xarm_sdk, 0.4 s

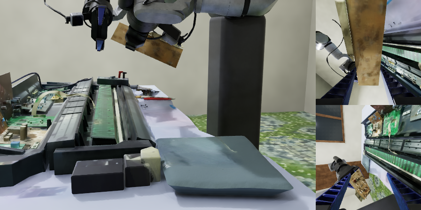R 373 -95 241, 11 91 -39, 8 -40 -91, 89. L 262 26 238, 0 -92 -39, 43 35 -83, 62. Camera 354 1136 259, -14 -97 -20, -99 14 0
right.set_servo_cartesian([373.1, -95.1, 241.1, -113.1, -6.4, -4.0])
right.set_gripper_position(735)
left.set_servo_cartesian([261.5, 25.5, 237.6, -115.3, 23.3, 169.3])
left.set_gripper_position(506)

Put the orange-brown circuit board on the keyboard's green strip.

right.set_servo_cartesian([332.6, -55.4, 284.3, -93.8, -0.8, -1.1])
right.set_gripper_position(695)
left.set_servo_cartesian([292.3, 23.3, 284.6, -93.8, 3.9, 180.2])
left.set_gripper_position(168)
